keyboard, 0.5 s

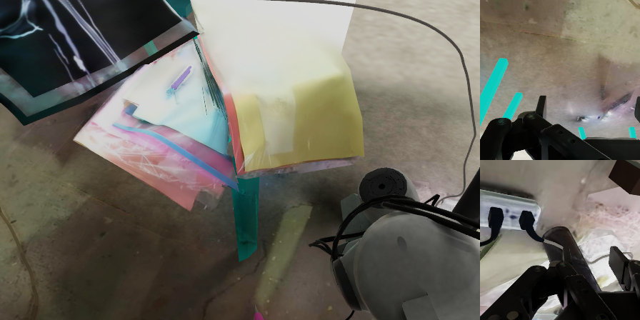R 363 735 506, 45 84 32, -1 -35 94, 43. L -500 472 569, 15 87 48, -95 -2 32, 87. Camera 870, 0 70 71, 100 0 0

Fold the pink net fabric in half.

R> d12 f13 w18 i1 e3 j4
